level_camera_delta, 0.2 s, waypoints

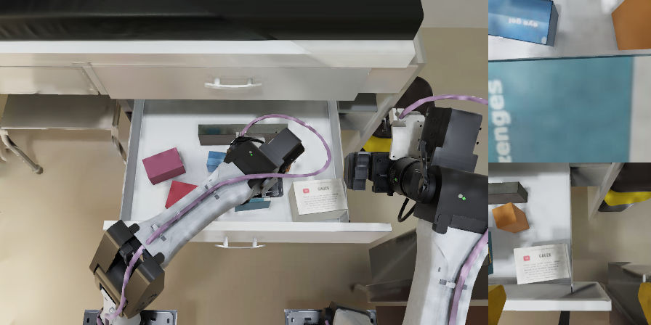R 250 608 228, -1 88 48, 100 1 0, 94. L 22 794 256, -3 97 23, 100 1 6, 75. Camera 920, 1 93 36, 100 -1 0

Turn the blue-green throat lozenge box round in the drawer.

L502423493493563502460
